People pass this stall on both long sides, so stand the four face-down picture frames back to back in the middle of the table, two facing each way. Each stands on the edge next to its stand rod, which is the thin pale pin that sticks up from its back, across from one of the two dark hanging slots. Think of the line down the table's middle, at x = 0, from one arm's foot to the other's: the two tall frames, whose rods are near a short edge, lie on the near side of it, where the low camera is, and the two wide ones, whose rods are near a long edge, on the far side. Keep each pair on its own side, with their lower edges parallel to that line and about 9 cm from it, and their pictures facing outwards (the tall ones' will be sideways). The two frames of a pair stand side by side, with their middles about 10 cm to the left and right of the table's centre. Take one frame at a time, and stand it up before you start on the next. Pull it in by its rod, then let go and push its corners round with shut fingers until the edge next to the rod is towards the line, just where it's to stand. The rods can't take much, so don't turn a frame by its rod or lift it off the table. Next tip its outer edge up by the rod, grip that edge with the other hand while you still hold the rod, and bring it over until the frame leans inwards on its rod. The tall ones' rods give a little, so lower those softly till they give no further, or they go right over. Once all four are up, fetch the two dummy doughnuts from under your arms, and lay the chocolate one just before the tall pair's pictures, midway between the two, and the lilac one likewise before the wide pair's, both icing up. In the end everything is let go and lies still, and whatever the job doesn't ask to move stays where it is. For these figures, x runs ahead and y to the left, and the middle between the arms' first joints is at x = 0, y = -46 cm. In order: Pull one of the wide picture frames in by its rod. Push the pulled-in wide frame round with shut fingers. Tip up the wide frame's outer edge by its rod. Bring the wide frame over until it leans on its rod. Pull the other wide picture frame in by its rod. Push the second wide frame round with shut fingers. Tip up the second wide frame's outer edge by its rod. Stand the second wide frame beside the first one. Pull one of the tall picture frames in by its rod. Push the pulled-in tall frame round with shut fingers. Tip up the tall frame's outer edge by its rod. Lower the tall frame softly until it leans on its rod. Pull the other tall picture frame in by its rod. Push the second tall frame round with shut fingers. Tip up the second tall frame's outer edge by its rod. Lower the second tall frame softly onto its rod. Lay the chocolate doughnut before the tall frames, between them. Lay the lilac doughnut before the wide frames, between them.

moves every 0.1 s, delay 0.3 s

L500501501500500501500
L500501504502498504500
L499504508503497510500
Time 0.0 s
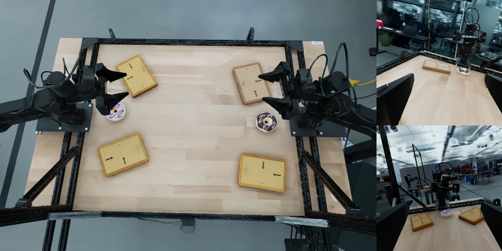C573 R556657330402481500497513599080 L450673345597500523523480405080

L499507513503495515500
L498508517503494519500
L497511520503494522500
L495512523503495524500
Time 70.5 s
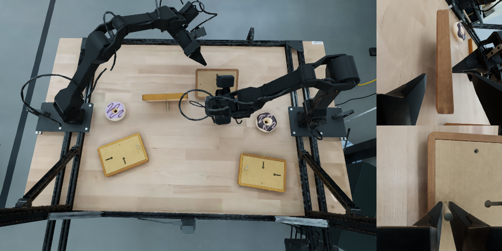C573 R529714350475573563497434575007 L517700378566546441499421438051

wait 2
L503504497
L505507495500498500500
L507507493
L508506493
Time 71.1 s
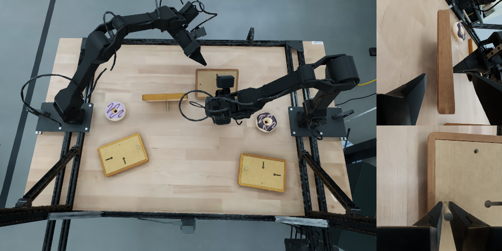C573 R529714350475573563497434575007 L517701378566546441499421438051

L509505493500500500494
L509505493500500500494
L509505493500500500492
L508505493500500500495
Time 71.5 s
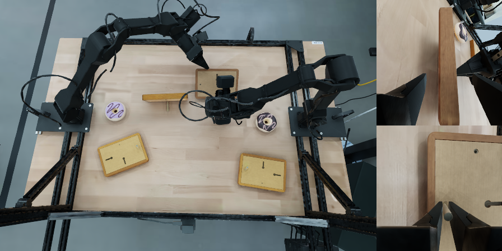C573 R529714350475573563497434575007 L521703375567546442500421438050

L505503496
L502501498
L500501500500500500460
L500500500500500500460
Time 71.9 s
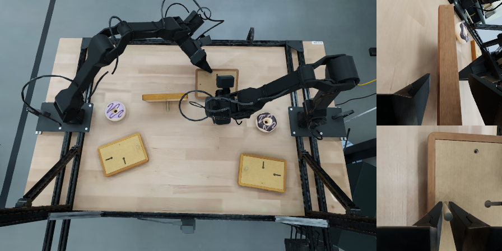C573 R529714350475573563497434575007 L524705372567546442500421438042

L500500500500500500471
L500500500500500500479
L500500500500500500479
L500500500500500500479
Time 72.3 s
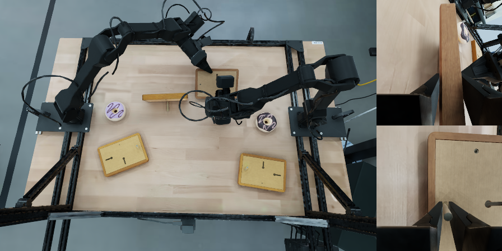C573 R529714350475573563497434575007 L524706372567546442500421438022

R501500501500501500524
R500499500500500500524
R506497500500500499520
R510495499
R512493499
R513494500
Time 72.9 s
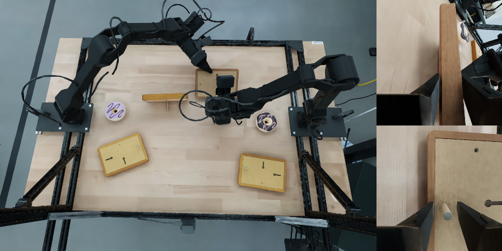C573 R530713350475573563497434575029 L524706372567546442500421438022

R513494500
R513494500
R513494500
R513494500499500501500
